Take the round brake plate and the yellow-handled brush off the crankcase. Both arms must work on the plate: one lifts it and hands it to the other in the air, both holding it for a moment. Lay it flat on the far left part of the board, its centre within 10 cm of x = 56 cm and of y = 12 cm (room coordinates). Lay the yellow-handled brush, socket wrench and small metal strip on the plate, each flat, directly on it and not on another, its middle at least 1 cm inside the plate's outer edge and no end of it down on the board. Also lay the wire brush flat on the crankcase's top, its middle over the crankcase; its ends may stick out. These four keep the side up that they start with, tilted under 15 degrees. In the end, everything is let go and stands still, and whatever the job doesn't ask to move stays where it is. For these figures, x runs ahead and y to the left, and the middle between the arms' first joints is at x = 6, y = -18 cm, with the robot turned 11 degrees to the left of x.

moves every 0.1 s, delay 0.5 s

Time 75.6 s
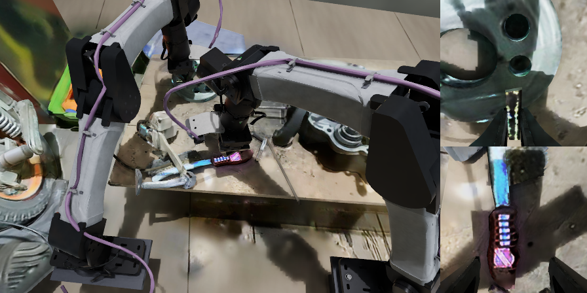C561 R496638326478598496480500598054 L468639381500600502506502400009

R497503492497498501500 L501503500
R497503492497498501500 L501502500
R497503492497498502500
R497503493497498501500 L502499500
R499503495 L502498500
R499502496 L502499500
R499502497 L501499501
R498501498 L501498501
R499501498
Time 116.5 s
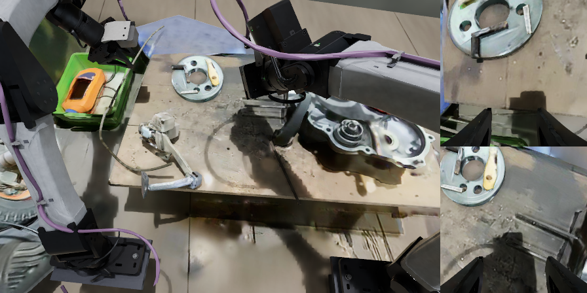C561 R516612354480576562595500530049 L434618381548586514493520402034

hold
hold
hold
hold
hold
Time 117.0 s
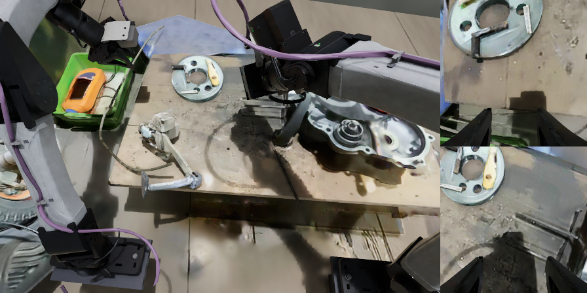C561 R516612354480576562595500530049 L434618381548586514493520402034

hold
hold
hold
hold
hold
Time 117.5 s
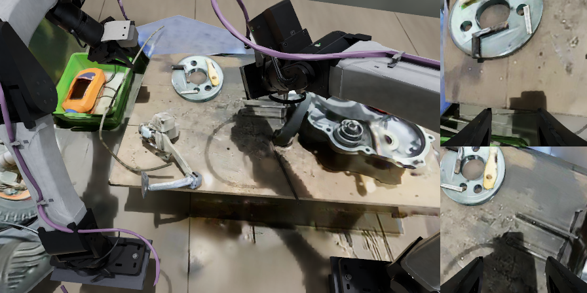C561 R516612353480576562595500531049 L434618381548586514493520402034

done
